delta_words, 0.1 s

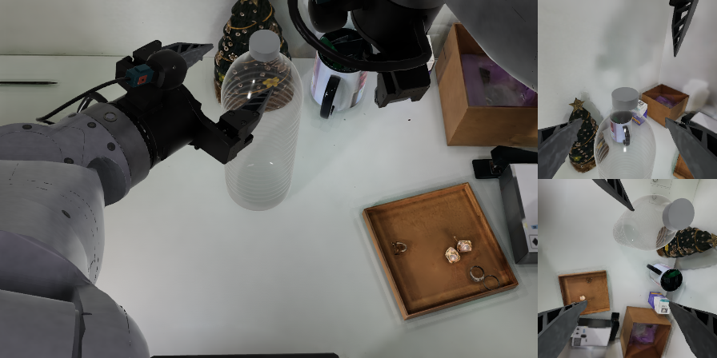R 113 490 392, -3 97 23, -22 -23 95, 78. L -15 536 403, 61 30 74, 77 0 -64, 79. Camera 847, 3 88 47, 100 -4 0

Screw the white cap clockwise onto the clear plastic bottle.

R right 9 up 3 near 5 tipaway 1 ccw 2 open 2 L left 34 up 23 near 5 tipnear 1 ccw 1 tipleft 1 open 1
